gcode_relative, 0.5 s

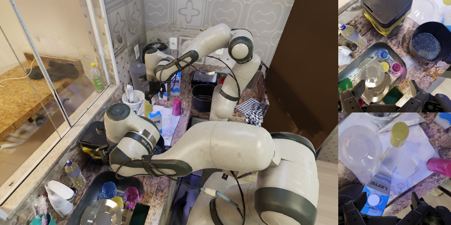R 418 -341 235, -2 -3 -100, -60 -80 4, 89. L 408 187 328, 24 -19 -95, -68 -73 -3, 89. Camera 72 623 1031, 19 -72 -66, -97 -26 0

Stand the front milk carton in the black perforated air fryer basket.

T1 G91 G1 X-5.0 Y30.8 Z-7.8 A-0.2 B0.1 C-8.3 S89.2
T2 G91 G1 X7.0 Y-19.9 Z-5.7 A1.1 B1.3 C-6.5 S89.2
